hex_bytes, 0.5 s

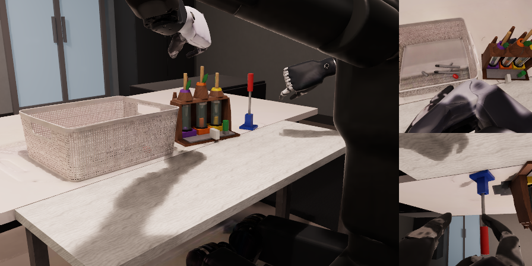R 272 233 1194, -37 65 67, -87 0 -49, 36, tips 7 91 171, 8 148 180, -12 101 122, -23 102 122, -37 101 124. L -43 81 946, -39 72 58, 82 0 57, 32, tips 29 107 163, 31 163 168, 30 111 106, 50 114 101, 65 118 97. Camera 357, 0 28 96, 100 0 0

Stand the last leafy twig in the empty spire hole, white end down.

8008008008008008009088008008008008008008008008008008008008008008007DD7A377381D8147FC959800800800800800800800800800800800800800800800
